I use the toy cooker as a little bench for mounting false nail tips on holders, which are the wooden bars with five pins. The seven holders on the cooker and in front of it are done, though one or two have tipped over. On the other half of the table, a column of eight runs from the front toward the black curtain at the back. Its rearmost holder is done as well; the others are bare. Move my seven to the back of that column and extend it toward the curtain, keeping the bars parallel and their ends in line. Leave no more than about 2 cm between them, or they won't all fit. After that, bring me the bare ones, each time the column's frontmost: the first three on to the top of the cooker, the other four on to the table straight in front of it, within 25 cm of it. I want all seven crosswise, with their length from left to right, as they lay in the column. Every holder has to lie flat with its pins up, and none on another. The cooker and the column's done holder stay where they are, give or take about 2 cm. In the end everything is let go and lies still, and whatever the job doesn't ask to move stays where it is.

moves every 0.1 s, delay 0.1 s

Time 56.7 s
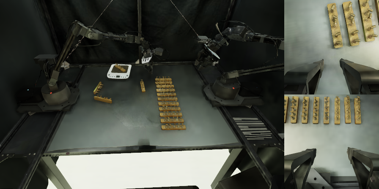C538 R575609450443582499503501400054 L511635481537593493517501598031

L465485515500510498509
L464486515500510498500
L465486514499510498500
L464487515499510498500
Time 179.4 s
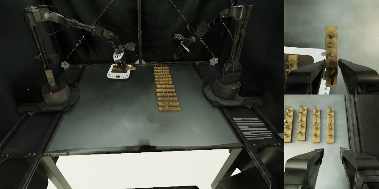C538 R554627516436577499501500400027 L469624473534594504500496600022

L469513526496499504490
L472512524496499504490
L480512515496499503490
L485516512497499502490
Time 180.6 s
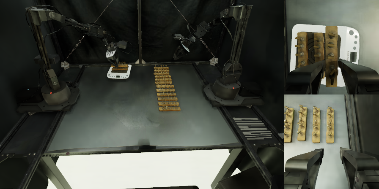C538 R554627516436577499501500400027 L456628490534594505499495600022

L494528492494500504490
L494528492495499503490
L493525492495499503490
L493523492495499504490
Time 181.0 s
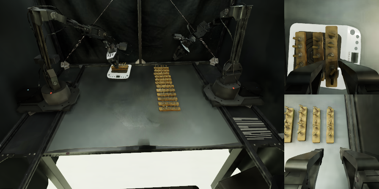C538 R554627516436577499501500400027 L456630490534594505499495600022

L493521492495499504490
L493520492495499504490
L493520492495499504490
L493520492494499504490
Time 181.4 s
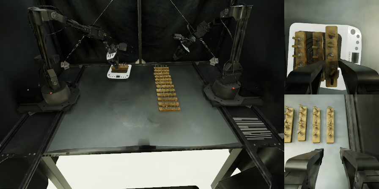C538 R554627516436577499501500400027 L455631489534594505499495600022

L495515493496499503490
L497508496497499501490
L498504498
L499502499
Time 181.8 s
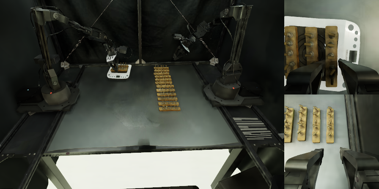C538 R554627516436577499501500400027 L454635488531595501498499600022

hold
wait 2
L500504500
L500508501
L500506501
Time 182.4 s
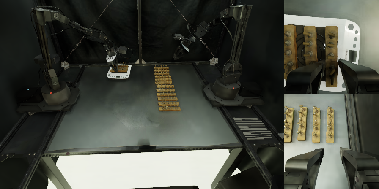C538 R554627516436577499501500400027 L454637487531595501498500600022

L500503501
L500501500500501500514
L500501500500501500506
L500486500
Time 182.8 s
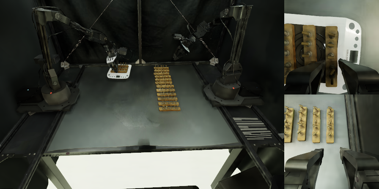C538 R554627516436577499501500400027 L454638487531595501498500600026

L500471500
L506461497
L512458495503500498500
L521471485503501498500
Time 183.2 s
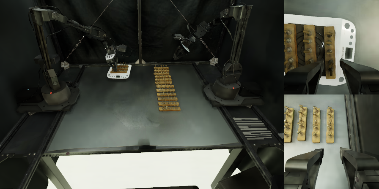C538 R554627516436577499501500400027 L453631486530595499498502600028

L529482476503502498500
L533491471502502498500
L534493470502502498500
L533494471502501498505
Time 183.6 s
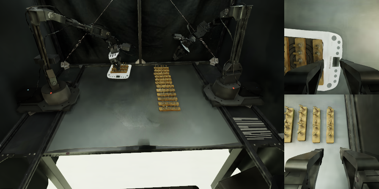C538 R554627516436577499501500400027 L461628478530595499498501600028

L533494471502501498505
L533496470
L534497470
L534497470
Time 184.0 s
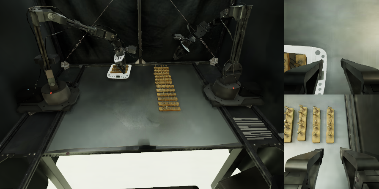C538 R554627516436577499501500400027 L470628468530595500497501600032

L534497470
L533498469
L534497470
L534497469
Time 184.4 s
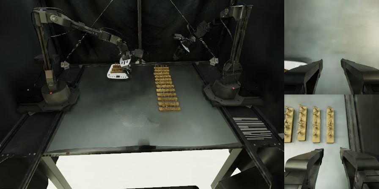C538 R554627516436577499501500400027 L480629457530595500497501600032

L534497469
L534496468501502498500
L533496468501502498500
L533496468
